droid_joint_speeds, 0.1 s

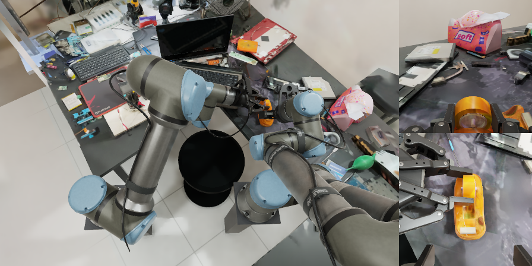R joints -80 -60 -156 -30 87 9, 324 -376 109, 42 0 -91, 0 -100 0, 87. L joints -121 -140 -105 27 40 31, 414 -366 71, 2 -93 -37, -100 -3 0, 42. Camera -187 -42 972, 46 -3 -89, -3 -100 1

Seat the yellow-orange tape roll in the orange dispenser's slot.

[0.00, 0.00, 0.00, 0.00, 0.00, 0.00, 0.00, 0.00, 0.00, 0.00, 0.01, 0.00, -0.01, 0.36]
